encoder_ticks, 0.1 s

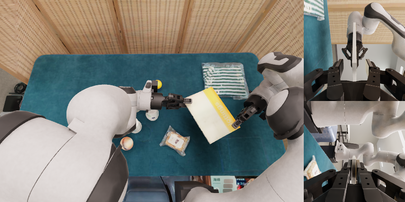R joints -31 42 -5 -99 18 51 53, 316 -384 191, -66 75 0, 0 0 100, 7. L joints -52 29 28 -131 -116 87 19, 414 -192 191, -8 -100 0, 0 0 100, 42. Camera 161 -41 851, 37 0 -93, -1 -100 -1
1697,2527,1992,924,2255,2631,2654,7,1457,2378,2365,556,732,3043,2264,42

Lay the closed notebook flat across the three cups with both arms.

1697,2527,1992,924,2255,2631,2654,0,1458,2390,2361,572,724,3047,2258,42
